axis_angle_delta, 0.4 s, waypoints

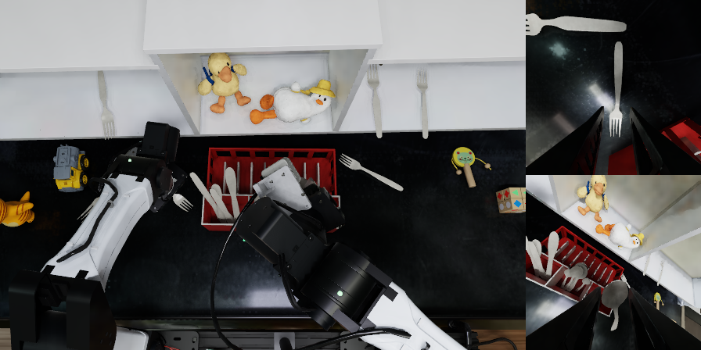R 284 -59 260, 73 -6 -68, 36 -82 45, 34. L 341 236 53, 17 20 -97, 79 -61 1, 33. Camera 147 -3 848, 27 2 -96, 0 -100 -2

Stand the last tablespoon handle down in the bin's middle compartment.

right position: 1.0 5.6 -1.0; rotation: 0.77 -0.40 -0.50 39.1; gripper: 3.0
left position: 0.0 0.0 0.0; rotation: -0.85 0.30 -0.44 0.1; gripper: 3.2
